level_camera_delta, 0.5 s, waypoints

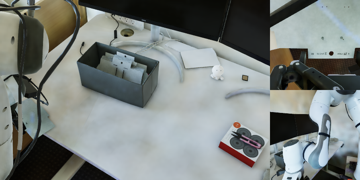R -435 910 642, 0 100 0, 68 0 -73, 88. Camera 915, 0 74 67, 100 0 0

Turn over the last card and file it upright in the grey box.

R496487497534500463500
